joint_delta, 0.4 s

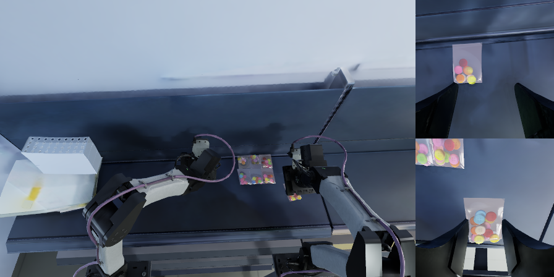R joints -1 71 42 -38 -2 -4, 241 -311 76, 39 2 -92, 6 -100 0, 46. L joints -47 109 66 -9 -31 -31, 352 36 55, 73 -3 -68, -8 -100 -4, 80. Camera -89 15 914, 57 -2 -82, -5 -100 -1

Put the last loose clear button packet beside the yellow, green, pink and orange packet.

R645490490492566661488 L563466412668524579501
